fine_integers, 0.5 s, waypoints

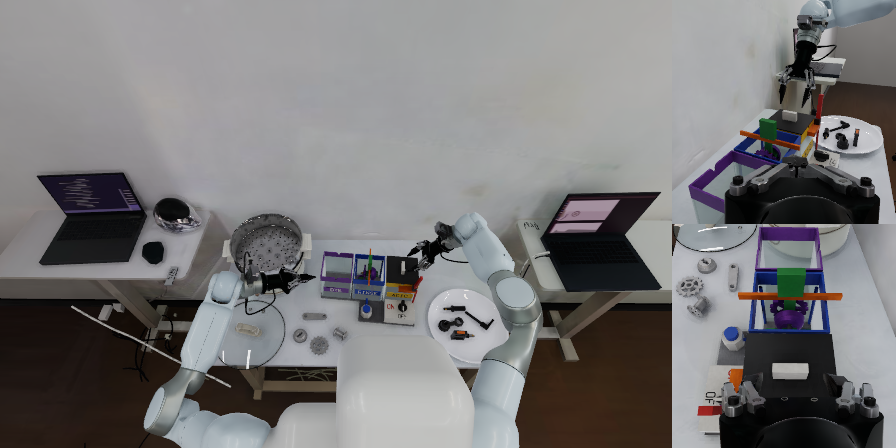R 660 -230 223, 6 57 -82, 100 -9 1, 70. L 548 128 304, 31 -89 -34, -94 -33 0, 0. Camera -68 36 1339, 64 1 -77, 1 -100 -1
65996,-23034,22294,-19686,-17989,-6285,7017,54764,12829,30441,17453,-12374,12296,0

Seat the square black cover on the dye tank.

65935,-21187,19674,-19607,-17887,-6171,2883,54761,12826,30440,17460,-12357,12314,0
